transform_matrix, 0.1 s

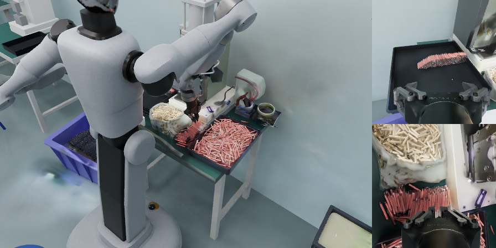R 359 -121 75, 30 1 -95, 95 -12 29, 12. L 294 338 172, 77 -23 -59, -25 -97 4, 102. Camera -570 -798 1000, 60 48 -64, 62 -78 0
right matrix: 0.110 0.949 0.297 0.359 0.993 -0.119 0.012 -0.121 0.047 0.293 -0.955 0.075; gripper: 0.012
left matrix: 0.582 -0.254 0.772 0.294 -0.119 -0.966 -0.229 0.338 0.804 0.041 -0.593 0.172; gripper: 0.102

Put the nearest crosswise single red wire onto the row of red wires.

right matrix: 0.043 0.971 0.236 0.327 0.999 -0.047 0.014 -0.121 0.025 0.235 -0.972 0.076; gripper: 0.011
